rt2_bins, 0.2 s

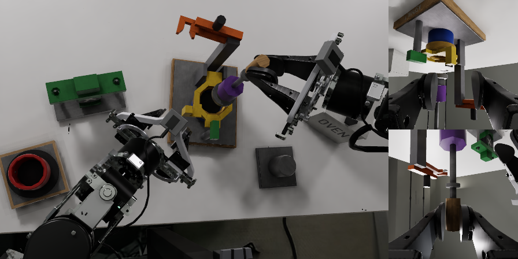R 319 -10 270, 50 75 -44, -83 55 1, 21. L 257 90 142, 62 -54 -57, 65 76 -1, 45. Camera 145 200 707, 17 -25 -95, -2 -97 25

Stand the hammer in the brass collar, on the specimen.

0 129 129 120 127 128 128 249 128 128 128 128 128 128 117
